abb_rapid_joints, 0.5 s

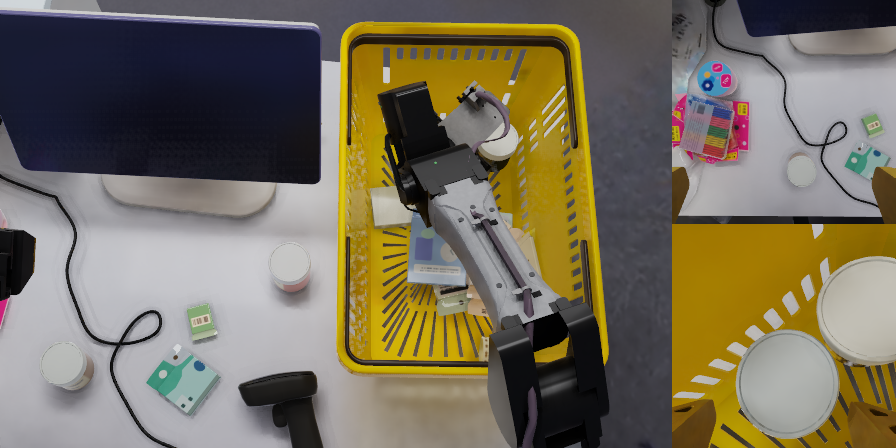R joints 26 137 114 -38 28 57, 549 -130 81, 60 -22 -77, -56 -80 -21, 63. L joints 12 76 97 -83 6 11, 275 350 316, 46 1 -89, 0 -100 -1, 94. Camera 64 -38 1088, 33 4 -94, 12 -99 0
T_ROB_R: MoveAbsJ [25.7,136.7,114.4,-37.6,27.7,57.1], vmax, fine, tool0;
T_ROB_R: g_MoveTo 62.7;
T_ROB_L: MoveAbsJ [11.8,76.4,96.8,-83.3,5.6,10.6], vmax, fine, tool0;
T_ROB_L: g_MoveTo 94.0;

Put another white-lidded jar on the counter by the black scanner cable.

T_ROB_R: MoveAbsJ [24.5,140.2,116.6,-36.5,27.4,56.5], vmax, fine, tool0;
T_ROB_R: g_MoveTo 61.7;
